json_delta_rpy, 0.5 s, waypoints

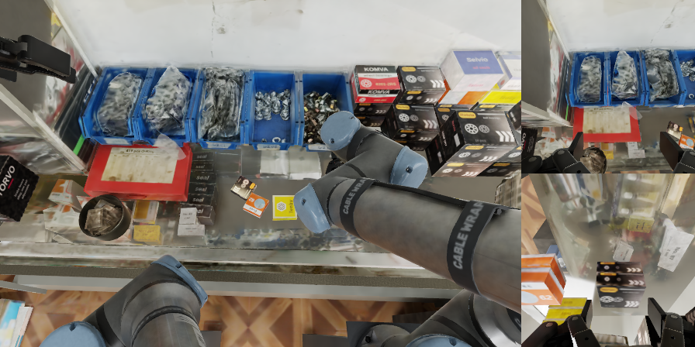R 395 -333 47, 0 -61 -79, 100 0 -1, 67. L 376 321 432, 48 -3 -87, -4 -100 1, 88. Camera 58 -10 734, 48 2 -88, 3 -100 -1

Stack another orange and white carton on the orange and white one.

{"right": {"position": {"x": 1.2, "y": 0.6, "z": 42.4}, "rotation": {"roll": 0.0, "pitch": 0.1, "yaw": 0.0}, "grip": 1.00}}
